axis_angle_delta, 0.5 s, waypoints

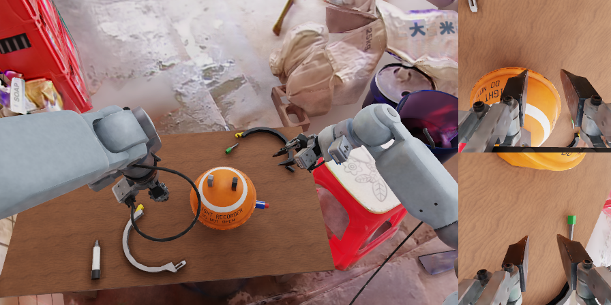R 530 -148 574, 16 64 -75, 62 53 58, 29. L 409 175 661, 6 -7 -100, 87 49 2, 31. Camera 103 31 1381, 50 -4 -87, -8 -100 0

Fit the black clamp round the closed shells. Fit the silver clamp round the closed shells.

right position: 4.1 -1.5 -1.0; rotation: -0.45 -0.54 0.71 25.1; gripper: 3.0
left position: -3.7 2.7 -4.4; rotation: 0.05 -0.06 1.00 25.7; gripper: 3.0
